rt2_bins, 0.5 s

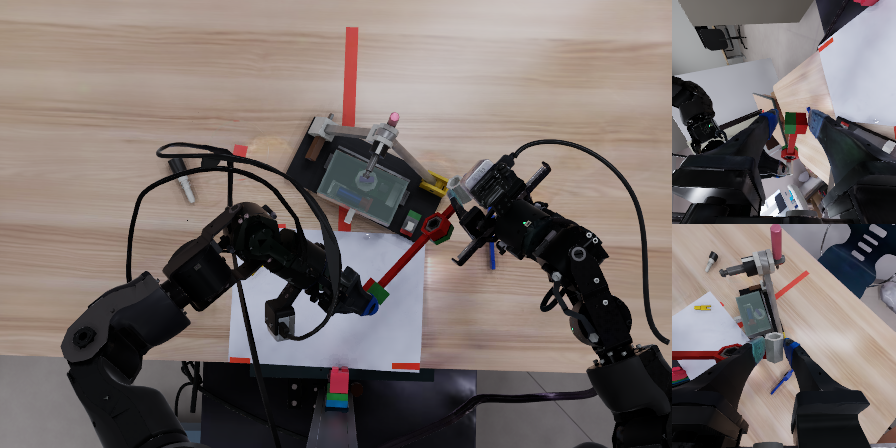R 349 -138 201, 47 54 -70, 76 -65 0, 22. L 194 -21 187, -41 -73 -55, 36 43 -83, 37. Camera 222 20 1209, 7 0 -100, 4 -100 0

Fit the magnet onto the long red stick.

0 128 128 128 128 129 127 255 138 148 144 127 128 128 152
